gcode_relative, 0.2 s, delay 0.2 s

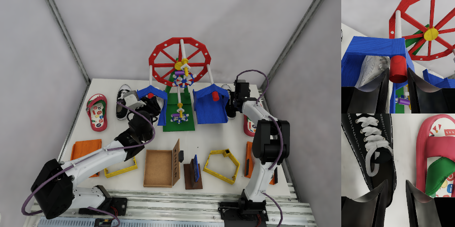R 518 -343 83, 65 -25 -72, -14 -97 22, 27. L 375 117 300, 100 10 1, 7 -82 56, 26. Camera -127 33 931, 57 0 -82, 3 -100 3

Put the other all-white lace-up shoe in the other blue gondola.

T1 G91 G1 X-28.8 Y-6.4 Z2.5 A0.5 B0.8 C-0.8 S27.8
T2 G91 G1 X0.0 Y0.0 Z0.0 A0.0 B0.0 C0.0 S0.0
